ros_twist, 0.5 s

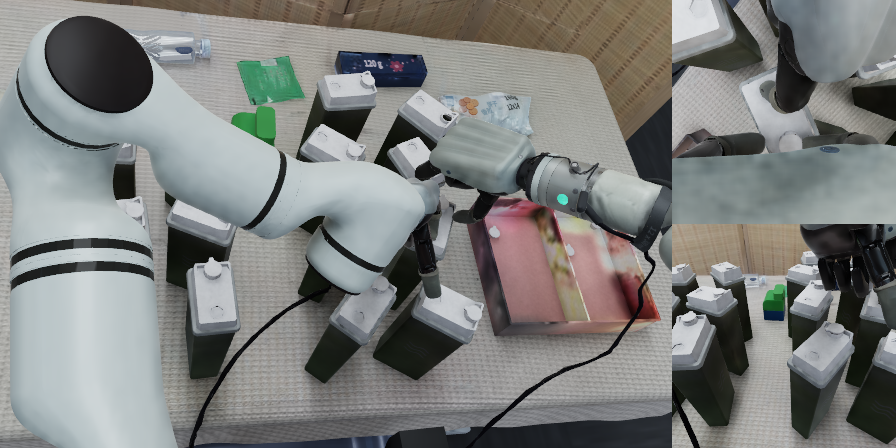R 389 -171 209, -18 13 -97, 76 65 -5, 29, tips -13 96 120, -29 119 145, -31 81 89, -41 86 70, -56 84 59. L 304 -125 221, -45 -52 -72, 89 -31 -33, 93, tips -11 71 140, -1 152 148, 13 80 96, 28 85 79, 41 88 64. Camera -5 199 853, 47 -28 -83, -14 -96 25

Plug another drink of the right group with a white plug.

right_twist: {linear: {x: 0.014, y: -0.068, z: 0.045}, angular: {x: 0.06, y: 0.03, z: -0.34}}
right_gripper: {position: 0.037}
right_thumb: {thumb_x: 0.000, thumb_y: 0.000, thumb_z: 0.000}
right_index: {index_x: 0.000, index_y: 0.002, index_z: 0.001}
right_middle: {middle_x: 0.000, middle_y: 0.000, middle_z: 0.000}
right_ring: {ring_x: 0.000, ring_y: 0.000, ring_z: 0.000}
right_little: {little_x: 0.000, little_y: 0.000, little_z: 0.000}
left_twist: {linear: {x: 0.000, y: -0.002, z: 0.006}, angular: {x: 0.00, y: 0.00, z: 0.00}}
left_gripper: {position: 0.094}
left_thumb: {thumb_x: 0.000, thumb_y: 0.000, thumb_z: 0.000}
left_index: {index_x: 0.000, index_y: 0.000, index_z: 0.000}
left_middle: {middle_x: 0.000, middle_y: 0.000, middle_z: 0.000}
left_ring: {ring_x: 0.000, ring_y: 0.000, ring_z: 0.000}
left_little: {little_x: 0.000, little_y: 0.000, little_z: 0.000}
